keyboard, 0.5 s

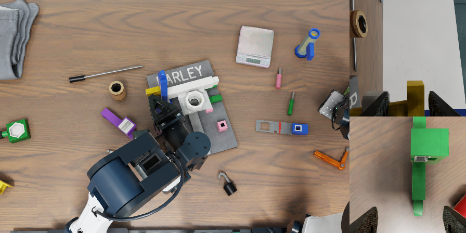R 441 855 319, 29 85 45, 82 3 -58, 58. L -54 794 313, -57 0 82, 2 -100 2, 35. Camera 925, 0 95 33, 100 0 0

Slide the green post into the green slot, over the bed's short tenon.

R> d1 x1
